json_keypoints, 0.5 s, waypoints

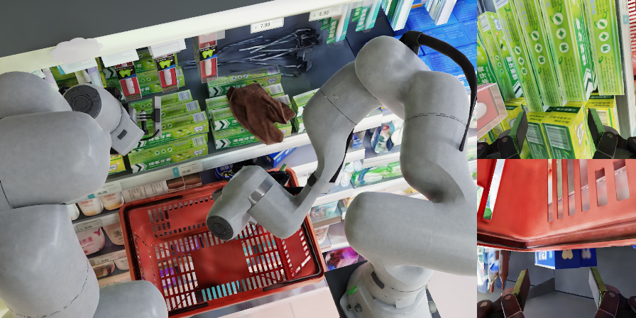R 446 -180 -145, 64 -56 -53, 66 75 0, 77. L 503 170 110, 43 -13 -89, -88 18 -45, 77. Camera -268 113 1250, 47 -14 -87, -28 -96 0
{"right": {"points": [369.6, -112.3, -81.4, 413.7, -216.3, -144.6, 478.0, -143.6, -144.8]}, "left": {"points": [451.0, 184.8, 216.9, 460.1, 178.4, 87.9, 545.2, 160.9, 131.3]}}

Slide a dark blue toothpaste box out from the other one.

{"right": {"points": [405.1, -145.2, -102.7, 451.6, -247.5, -166.9, 513.7, -173.1, -167.4]}, "left": {"points": [451.0, 184.9, 216.8, 459.9, 178.5, 87.8, 545.4, 160.8, 131.4]}}
